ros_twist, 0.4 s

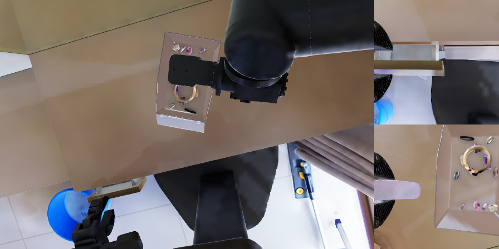R 281 -137 155, 2 -10 -99, 95 -31 5, 28. L 11 282 44, 21 1 -98, -98 -5 -21, 33. Camera 294 -64 855, -13 10 -99, -21 -98 -8

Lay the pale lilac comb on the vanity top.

right_twist: {linear: {x: -0.018, y: -0.057, z: -0.085}, angular: {x: -0.09, y: 0.03, z: 0.01}}
right_gripper: {position: 0.021}
left_twist: {linear: {x: 0.000, y: 0.000, z: 0.000}, angular: {x: 0.00, y: 0.00, z: 0.00}}
left_gripper: {position: 0.033}
